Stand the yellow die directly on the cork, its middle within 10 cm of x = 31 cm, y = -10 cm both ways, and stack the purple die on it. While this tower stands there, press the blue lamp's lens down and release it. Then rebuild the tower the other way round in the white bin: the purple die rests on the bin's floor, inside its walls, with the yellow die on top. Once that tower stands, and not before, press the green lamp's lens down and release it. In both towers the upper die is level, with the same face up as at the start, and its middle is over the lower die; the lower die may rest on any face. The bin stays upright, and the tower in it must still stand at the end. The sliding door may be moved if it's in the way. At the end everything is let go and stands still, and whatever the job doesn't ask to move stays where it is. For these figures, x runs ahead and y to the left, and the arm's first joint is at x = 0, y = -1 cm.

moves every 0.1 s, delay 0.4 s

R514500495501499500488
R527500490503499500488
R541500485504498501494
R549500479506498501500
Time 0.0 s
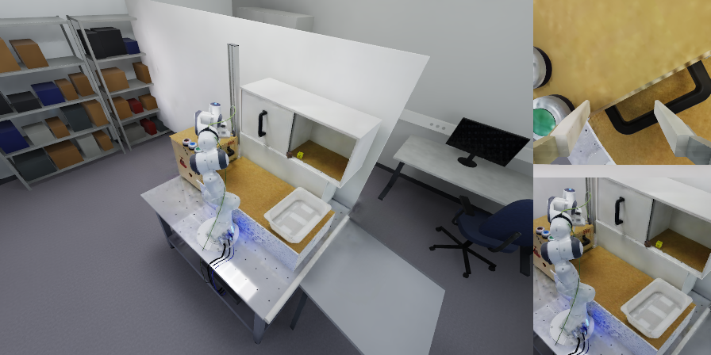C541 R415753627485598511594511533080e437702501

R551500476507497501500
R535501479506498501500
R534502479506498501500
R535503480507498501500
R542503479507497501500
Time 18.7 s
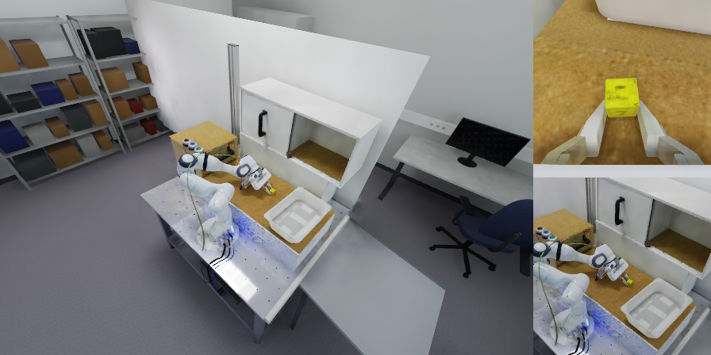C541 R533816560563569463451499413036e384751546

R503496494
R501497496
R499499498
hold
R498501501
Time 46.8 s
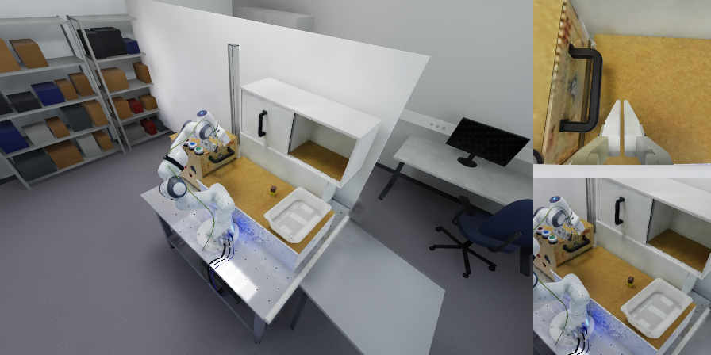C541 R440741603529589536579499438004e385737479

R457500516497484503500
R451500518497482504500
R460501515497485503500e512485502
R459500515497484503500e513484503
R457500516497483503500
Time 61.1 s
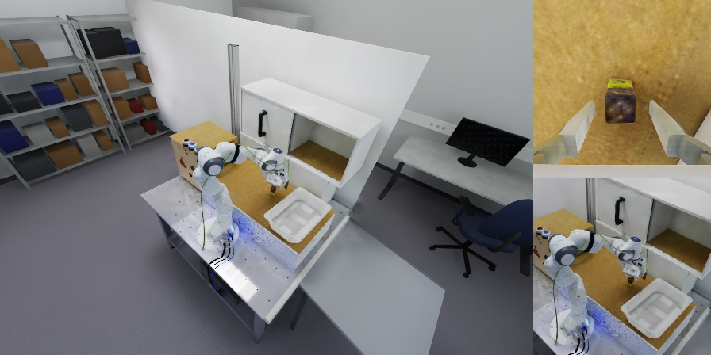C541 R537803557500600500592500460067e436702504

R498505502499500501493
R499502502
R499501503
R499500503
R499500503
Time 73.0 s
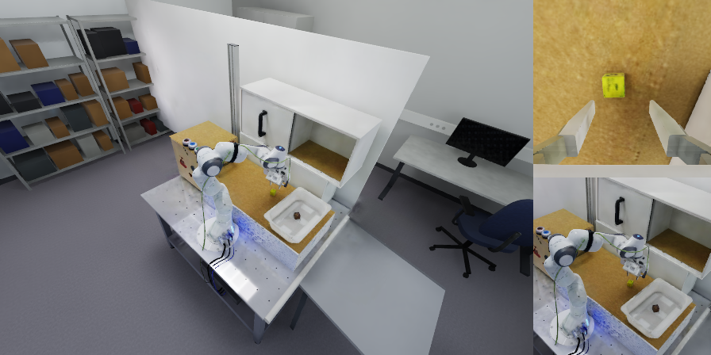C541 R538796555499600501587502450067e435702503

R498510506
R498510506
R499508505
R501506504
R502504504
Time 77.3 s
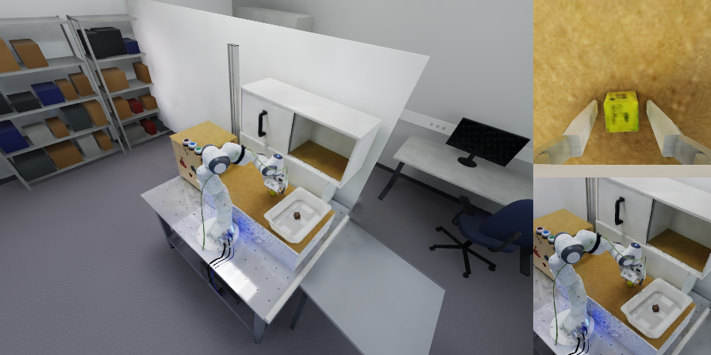C541 R537815559499600500585501448061e442701507

R499497499
hold
R500499500500500500460
R500500500500500500460
R500501500499500500464
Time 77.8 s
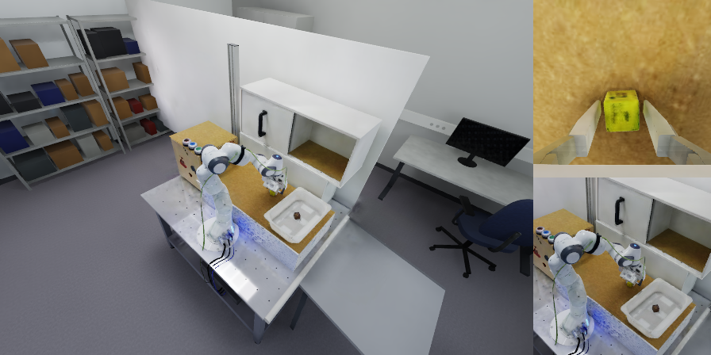C541 R536816558500600500585501448052e442701506

R500501500499500500464
R500501500500500500464
hold
hold
hold
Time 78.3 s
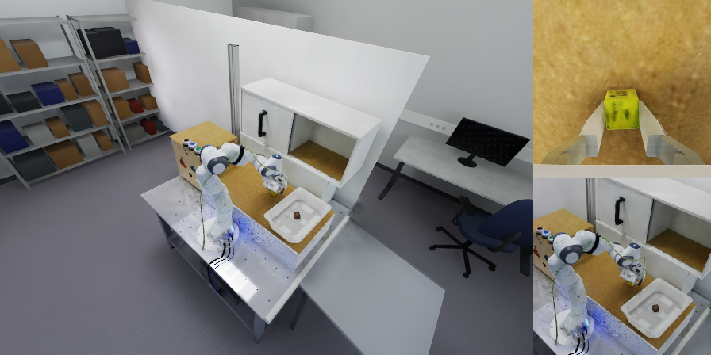C541 R536815558500600500586500448037e441701506

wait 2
R500487500
R501472499
R505451494500498501490
R508433488500496501490
R517426477500490501490
R523426467500486501490
R526441462500483502490
R527456461500483503490
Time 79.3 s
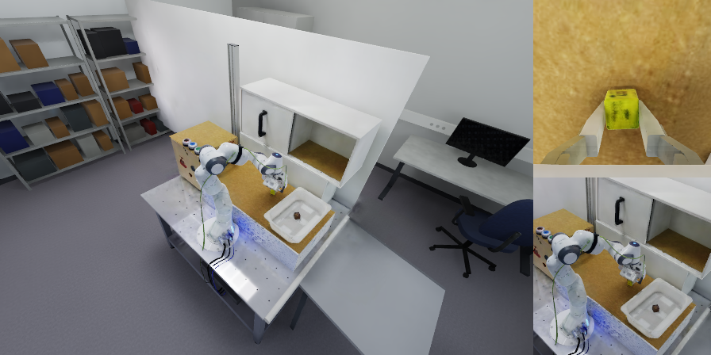C541 R537809557501600500585499448037e438701505

R527468463500482503490
R520480474500486503490
R522485474499485503490
R525488472499484504490
R530488467499482504490
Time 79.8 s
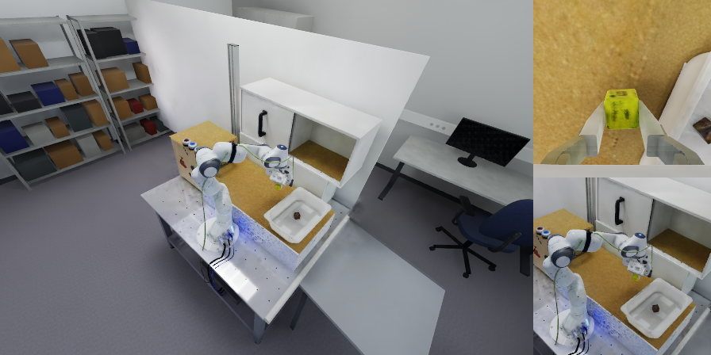C541 R545787545503600500592498460037e433702501

R526490473500485504490
R527491471500485504490
R528492469499484503490
R531491464499482503490
R526492471499485503490
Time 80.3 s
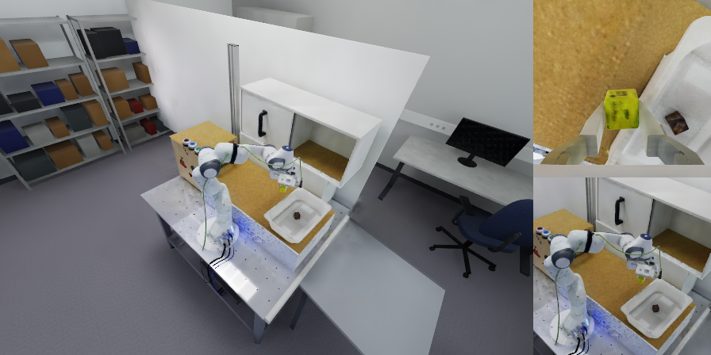C541 R551783535503600500597497474037e436702501

R527495470499485504490
R528498469499484504490
R532501464499482504490
R527501471500485503490
R526509472500486503490
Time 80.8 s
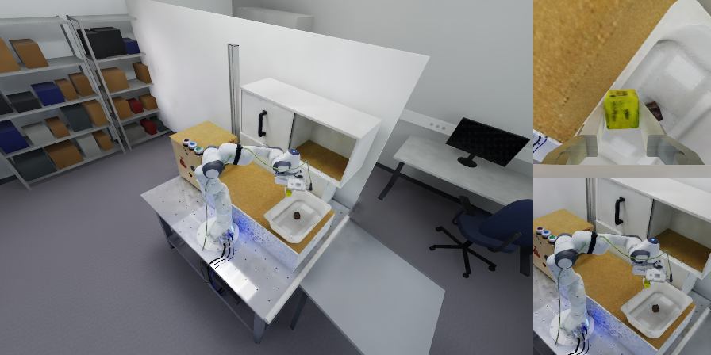C541 R561780523503600500600497491037e442701501

R527517473500486503490
R529523471500485502490
R529533474500486501490
R526536480500489501490
R521536486500491501490
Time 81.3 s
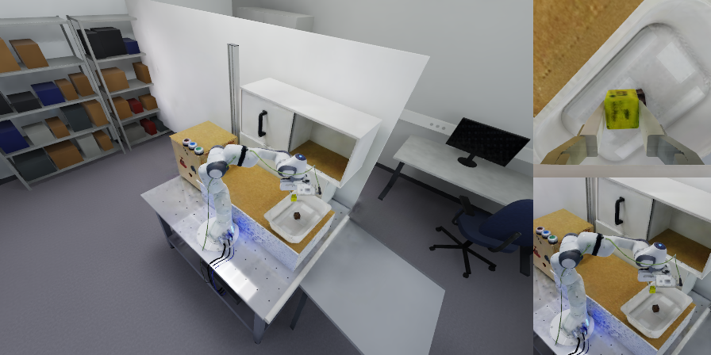C541 R568782511502600500600498507037e449701501

R515525494501493501490
R511522497501494501490
R508519499502496500490
R507519499502496500490
R506518499502497500490
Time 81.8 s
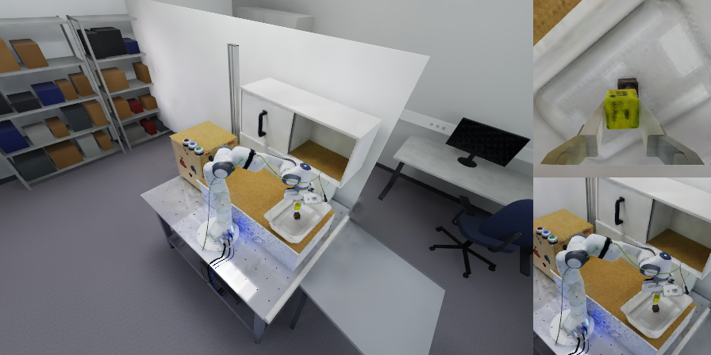C541 R575793503500600499598500519037e457702502

R506516500502497500490
R506515501502497500490
R505514501502497499490
R505513501503497499490
R504513501503497500490
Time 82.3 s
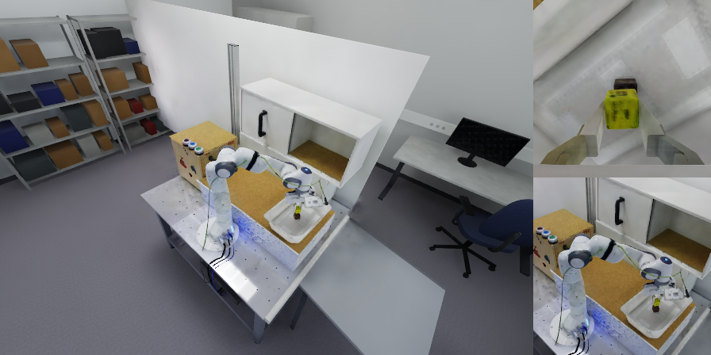C541 R576799502499600498598501521037e461702503

R504511501503498500490
R505508501502498500490
R505506501502498500490
R505504501502498500490
R505504501502498500490
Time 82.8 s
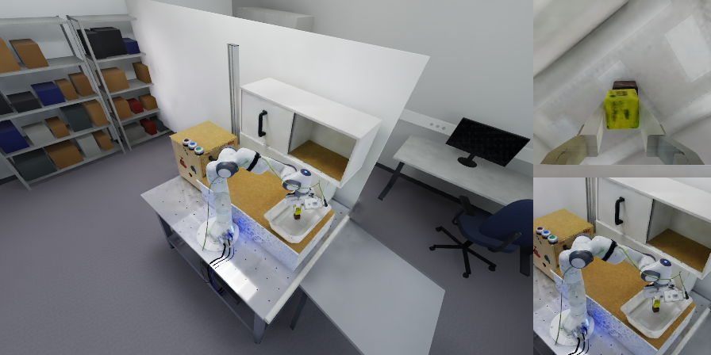C541 R576803502500600498598501521037e462702503

R505504501502498500490
R505503501502498500490
R504502501
R503500501
R503499501
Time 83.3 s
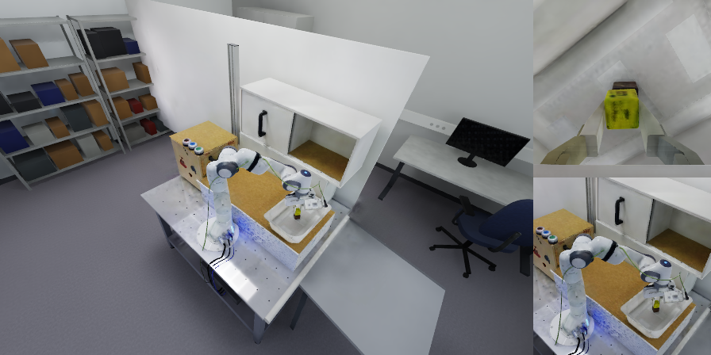C541 R576804502500600498598501522037e463702503

R502498501
R502498501
R501498501
hold
hold
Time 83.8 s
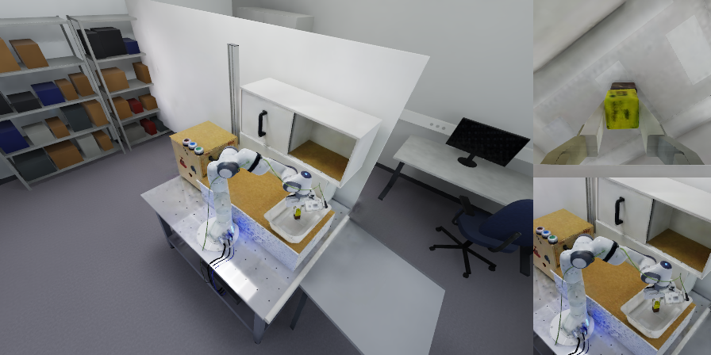C541 R577805502500600500597500523037e464702503

hold
hold
hold
R499502500
R499504500
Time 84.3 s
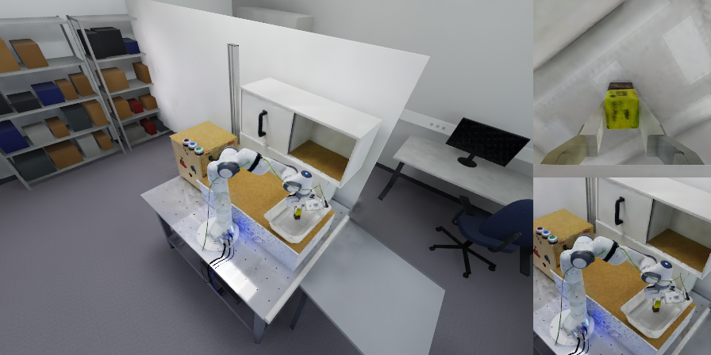C541 R578805502500600500597500523037e464703504

R499504500
R499503500
R499501500500500500514
R499501500500500500513
R499501500500500500510
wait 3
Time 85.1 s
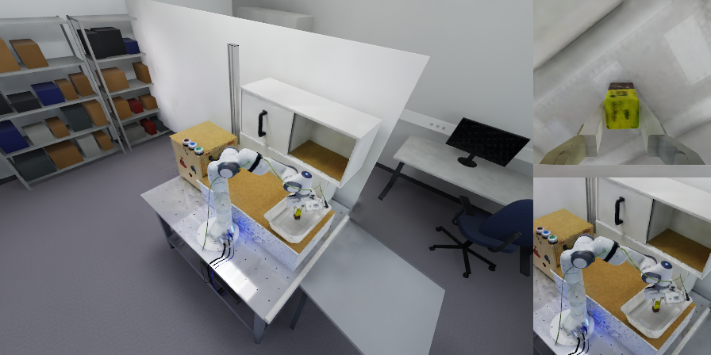C541 R578805502500600500597500523043e464703504

R499486500500500500510
R499471501500500500510
R499454500500500500505
R498440501
R497451500
R495468500
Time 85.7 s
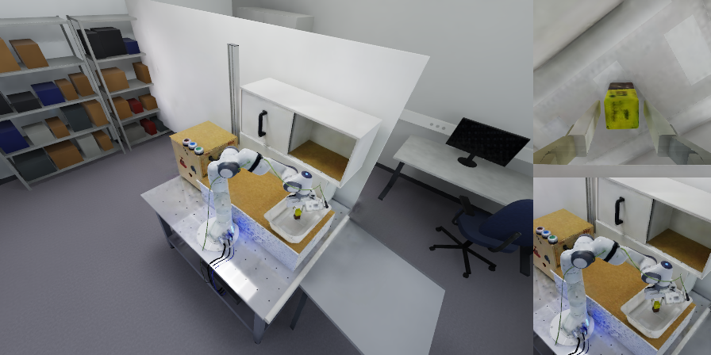C541 R578805502500600500597501523056e464703504

R494485500
R494496500
R495498500
R495498499
R496498499
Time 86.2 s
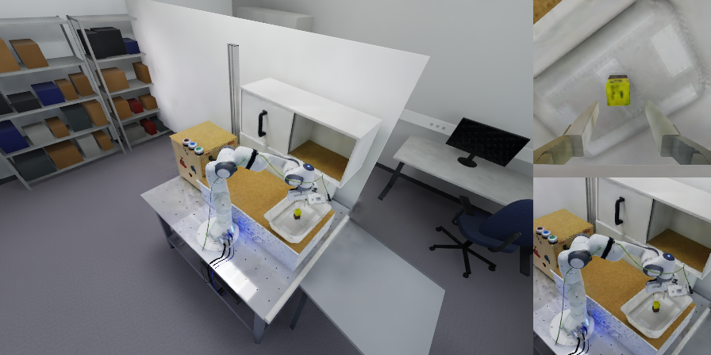C541 R579790502501600501597499523058e461702503

R498497499
R499497499
R499497499
R499497499
R499498499
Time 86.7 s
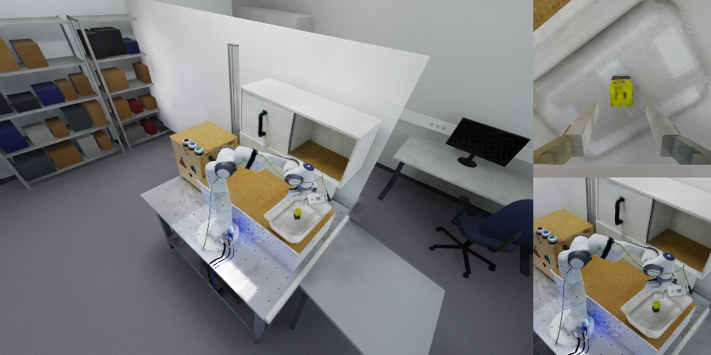C541 R578790502499600501597500524058e460702503

hold
hold
hold
hold
hold
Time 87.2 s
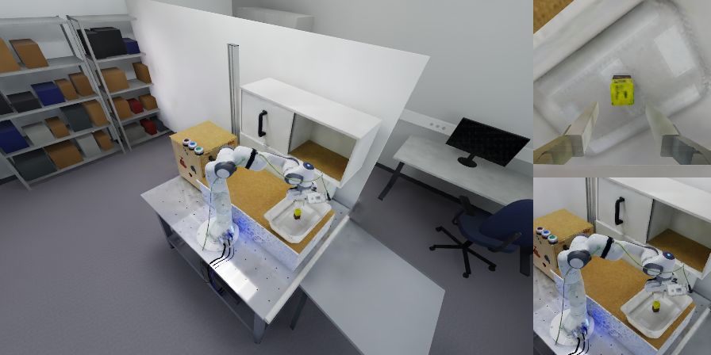C541 R578789502500600500597501524058e460702503

R499487500500500500460
R497473502500500500460
R489456509501500500464
R482443516501500499483
R474449523502500499500
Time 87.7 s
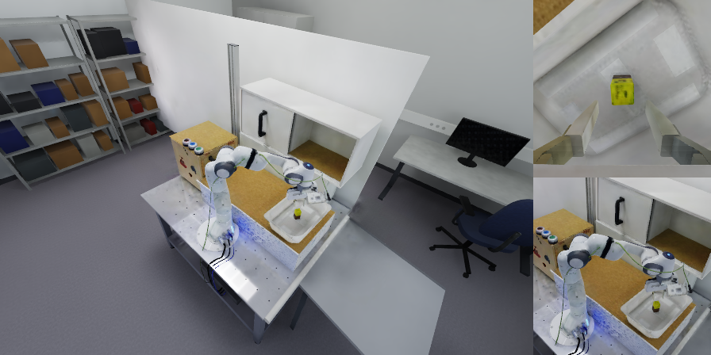C541 R577789502500600500597500523058e460702503

R469459527
R467471529
R476485522
R474493523502499500500
R470497525
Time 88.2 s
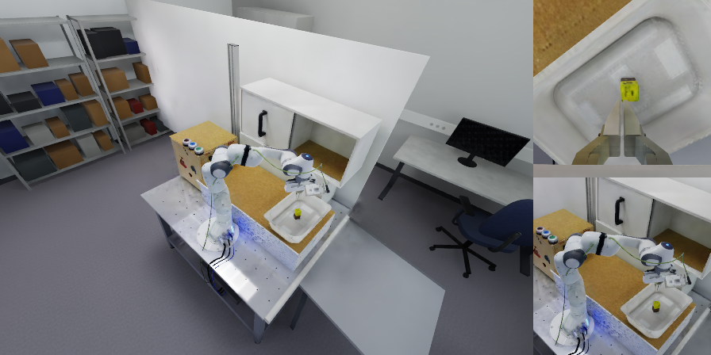C541 R572773506499600501597501523003e453701502

R464497529503499501500
R471498525503500500500
R469496527504500500500
R467495529505500500500
R463494534505499500500
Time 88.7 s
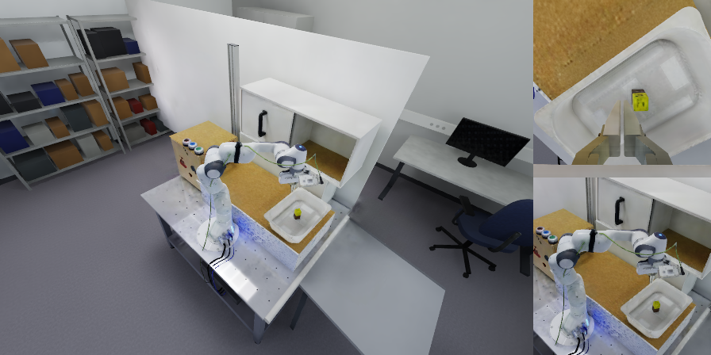C541 R562765515499600501597501523003e444701500

R470497529505499500500
R469496530505499500500
R467496531506500500500
R463495534506500500500
R471497528505500500500
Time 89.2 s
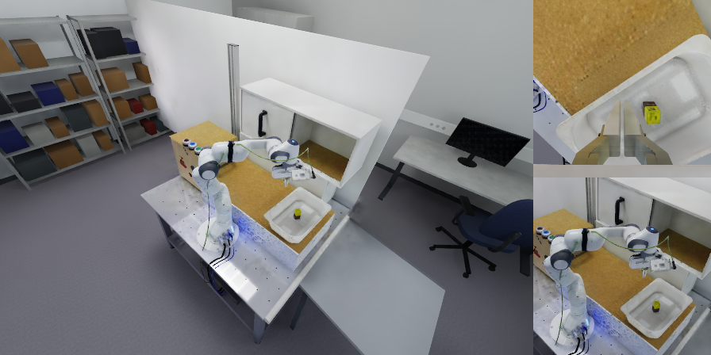C541 R551762523498600501597501523003e435702499

R469496529505499500500
R467495530506499500500
R464494534506499501500
R471496528506499501500
R470495528506500501500
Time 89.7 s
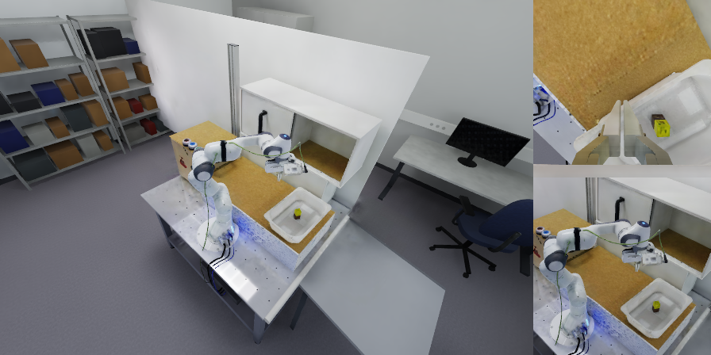C541 R540759532499600503597501523003e427704497

R468495530506500501500
R464494533506500501500
R471496527505499500500
R469495528505499500500e487508485
R467495529506499501500e487509484
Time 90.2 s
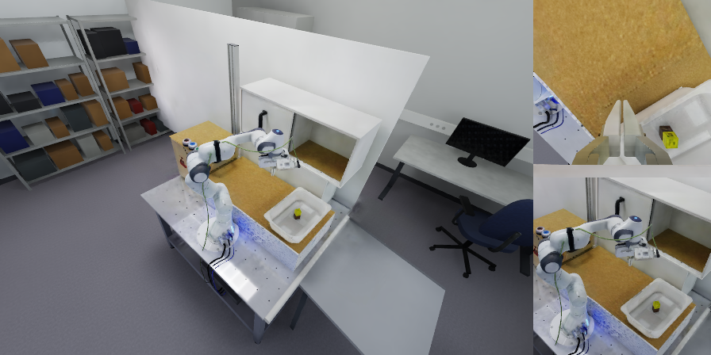C541 R530756540498600505597501523003e421706495

R462494532507499502500
R470496526506499501500
R469495526506499501500
R467495527506499501500
R462494531506499502500
